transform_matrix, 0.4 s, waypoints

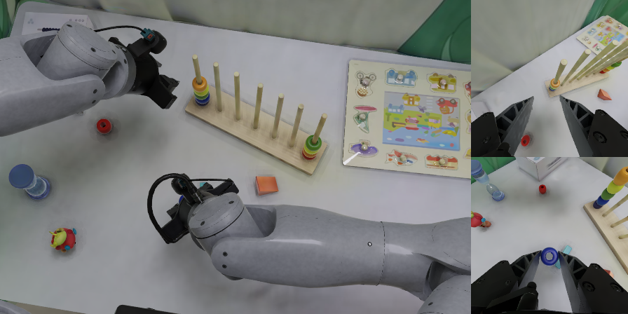R 280 78 98, 34 36 -87, 72 -70 -1, 28. L 465 141 182, 41 -30 -86, -60 -80 -1, 43. Camera 81 -39 1092, 28 4 -96, 16 -99 0
right matrix: 0.607 0.718 0.340 0.280 0.621 -0.696 0.360 0.078 0.495 -0.007 -0.869 0.098; gripper: 0.028
left matrix: 0.689 -0.597 0.411 0.465 -0.516 -0.802 -0.300 0.141 0.509 -0.005 -0.861 0.182; gripper: 0.043

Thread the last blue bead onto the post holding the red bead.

right matrix: 0.659 0.649 0.380 0.307 0.563 -0.761 0.323 0.038 0.499 0.001 -0.867 0.143; gripper: 0.000
left matrix: 0.751 -0.500 0.431 0.449 -0.433 -0.866 -0.251 0.173 0.499 0.002 -0.867 0.153; gripper: 0.044
